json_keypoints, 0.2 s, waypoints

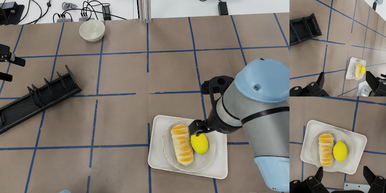R 314 -194 215, 0 0 -100, 12 -99 0, 88. L 475 368 340, 10 -59 -80, 15 -79 60, 88. Camera 173 -15 785, 42 3 -91, -2 -100 -4
{"right": {"points": [314.1, -194.0, 334.8, 307.6, -140.2, 214.9, 320.6, -247.3, 214.7]}, "left": {"points": [462.2, 438.8, 435.6, 482.4, 325.1, 372.3, 466.7, 410.1, 307.2]}}

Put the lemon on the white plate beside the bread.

{"right": {"points": [313.1, -194.1, 338.1, 306.7, -140.1, 218.2, 319.9, -247.3, 217.9]}}
